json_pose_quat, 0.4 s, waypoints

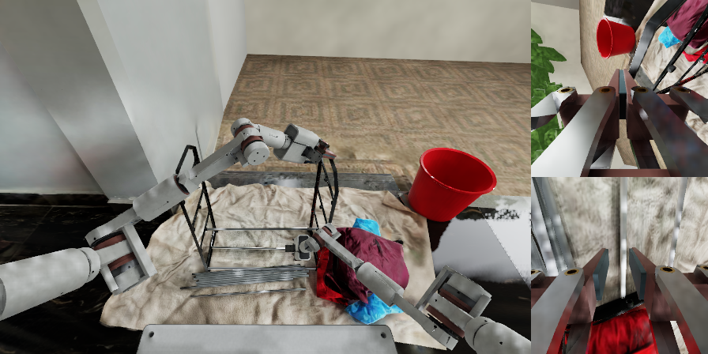R 649 -118 53, 43 7 -90, 90 0 43, 24. L 671 -182 559, 40 -73 -55, -26 48 -84, 0. Base. Camera 113 1 1029, 71 0 -71, 0 -100 0
{"right": {"position": [0.649, -0.118, 0.053], "rotation": [0.132, 0.683, 0.694, 0.183], "gripper": 0.024}, "left": {"position": [0.671, -0.182, 0.559], "rotation": [0.120, -0.214, 0.853, -0.460], "gripper": 0.000}, "base": [0.000, 0.000, 0.000]}

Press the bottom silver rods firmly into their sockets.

{"right": {"position": [0.652, -0.121, 0.052], "rotation": [0.139, 0.682, 0.693, 0.188]}, "left": {"position": [0.670, -0.181, 0.555], "rotation": [0.117, -0.213, 0.861, -0.447]}}
